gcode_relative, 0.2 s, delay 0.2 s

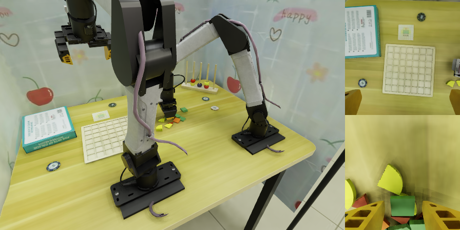R 277 21 20, 0 0 -100, 98 -17 0, 40. L 274 281 312, 47 2 -88, 2 -100 -2, 94. Camera -331 327 474, 73 -40 -56, -48 -88 0

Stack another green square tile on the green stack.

T1 G91 G1 X0.2 Y-0.1 Z-0.4 A0.0 B0.0 C0.0 S38.1
